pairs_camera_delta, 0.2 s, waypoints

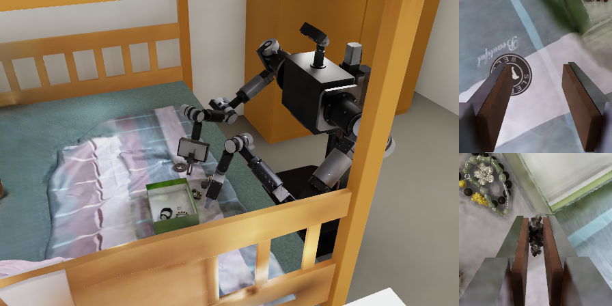R -198 96 2000, -19 92 35, -96 -24 10, 8. L -88 205 1664, -33 79 51, 16 -49 86, 30. Camera 1308, 0 -83 -56

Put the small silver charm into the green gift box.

R: position x=-6 y=-3 z=-10 rotation rx=-1.7 ry=-0.8 rz=+1.3 grip=-8 | L: position x=+0 y=+0 z=+0 rotation rx=+0.1 ry=+0.0 rz=+0.0 grip=-1
